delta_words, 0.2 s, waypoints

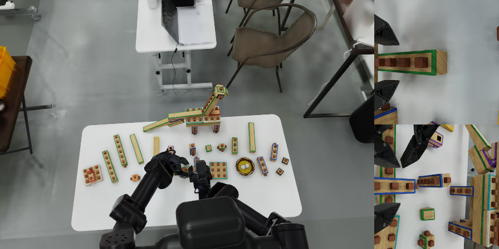R 39 1371 434, -9 71 70, 99 0 13, 58. L -16 1430 441, 50 86 7, -13 0 99, 58. Camera 1464, -1 89 45, 100 1 0

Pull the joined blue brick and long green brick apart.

R right 0 close 1 L right 1 down 6 away 1 tipleft 1 close 1
